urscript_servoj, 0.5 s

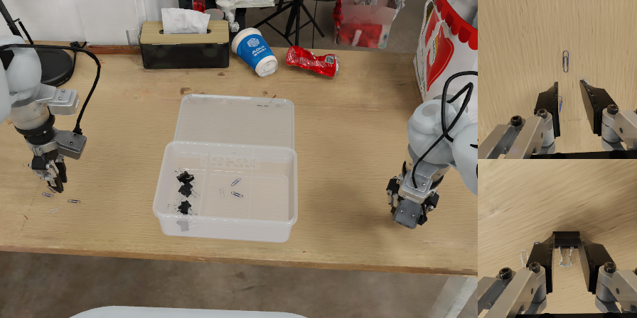R joints 38 48 -90 69 -11 34 -60, 609 -337 13, 16 -8 -98, 43 90 0, 24. L joints -49 -64 123 -49 -55 -2 68, 627 355 57, 0 0 -100, -100 3 0, 20. Camera 8 -15 865, 66 1 -75, 4 -100 1
servoj([0.6642, 0.8299, -1.5649, 1.2126, -0.1900, 0.6004, -1.0499]) # right
rq_move(194) # right
servoj([-0.8591, -1.1137, 2.1552, -0.8514, -0.9554, -0.0274, 1.1885]) # left
rq_move(205) # left

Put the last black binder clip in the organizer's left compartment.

servoj([0.6907, 0.8263, -1.5607, 1.2223, -0.1670, 0.6069, -1.0796]) # right
rq_move(255) # right
rq_move(206) # left
